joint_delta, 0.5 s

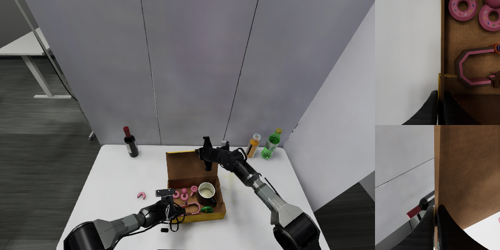R joints 33 107 -97 12 34 95, 449 -7 283, 61 52 -60, -66 -8 -74, 2. L joints -49 93 -52 19 46 -68, 240 117 91, 26 3 -97, 13 -99 0, 5. Camera -46 32 945, 71 2 -71, 3 -100 1

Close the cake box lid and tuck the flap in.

R524447691492223451498 L500500500500500500495
